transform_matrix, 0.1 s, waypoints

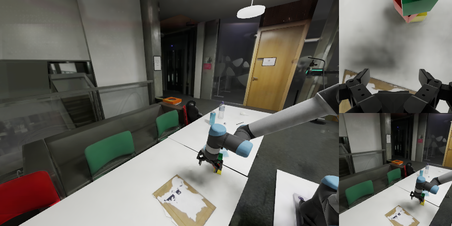R 503 113 133, 13 -9 -99, -99 -13 -11, 85. Camera 289 706 720, 61 -71 -36, -76 -65 -2
matrix: 0.115 -0.985 0.125 0.503 -0.988 -0.127 -0.091 0.113 0.105 -0.113 -0.988 0.133; gripper: 0.085

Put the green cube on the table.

matrix: 0.235 -0.972 0.030 0.495 -0.971 -0.236 -0.034 0.014 0.040 -0.021 -0.999 0.173
